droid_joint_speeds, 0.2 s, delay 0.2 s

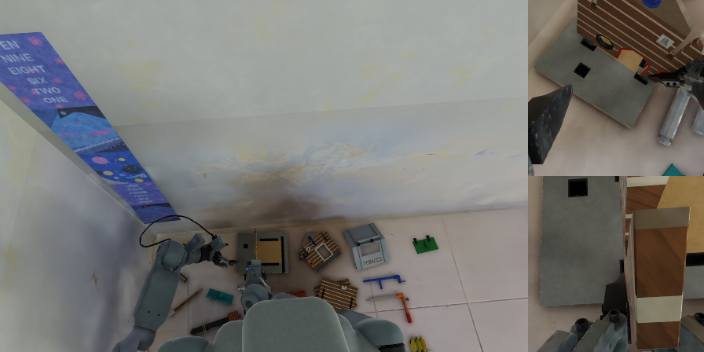R joints -56 83 -38 81 63 -10 67, 318 62 50, 50 -3 -87, -6 -100 0, 8. L joints 66 -50 -15 -92 -5 30 61, 364 151 175, 12 -65 -75, -86 -44 25, 88. Camera 64 36 1572, 41 -3 -91, -8 -100 -1

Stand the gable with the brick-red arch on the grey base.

[0.01, 0.01, 0.00, -0.07, -0.01, 0.02, -0.05, 1.00, 0.00, 0.00, 0.00, 0.00, 0.00, 0.00, 0.00, 0.13]
